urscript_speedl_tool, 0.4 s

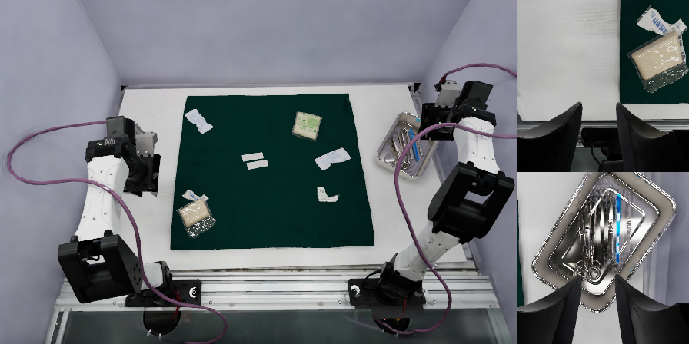R 502 809 593, 0 76 65, 100 0 0, 37. L -306 811 401, 0 96 28, 100 0 1, 38. Camera 963, 0 87 49, 100 0 0

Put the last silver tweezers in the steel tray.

speedl(in_tool([0.001, 0.000, 0.001, 0.01, 0.00, 0.00]), a=5) # right
rq_move(144) # right
speedl(in_tool([0.000, 0.000, 0.000, 0.00, 0.00, 0.00]), a=5) # left
rq_move(142) # left
